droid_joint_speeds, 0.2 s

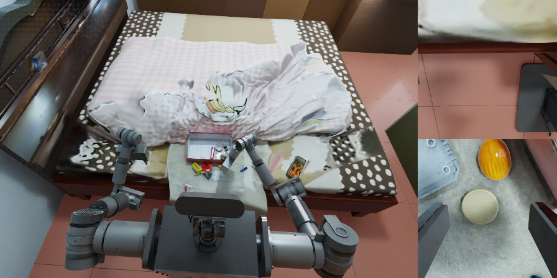R joints 148 -93 -124 -64 33 104 -25, 503 -86 61, 10 15 -98, 87 -48 1, 46. L joints -117 -87 104 -110 -13 133 -20, 460 423 124, 1 -2 -100, 0 -100 2, 80. Camera -112 5 1263, 56 2 -83, 6 -100 2

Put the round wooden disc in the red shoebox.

[-0.02, 0.00, 0.00, 0.01, -0.01, -0.01, -0.01, 0.42, 0.00, 0.00, 0.00, 0.00, 0.00, 0.00, 0.00, 0.00]
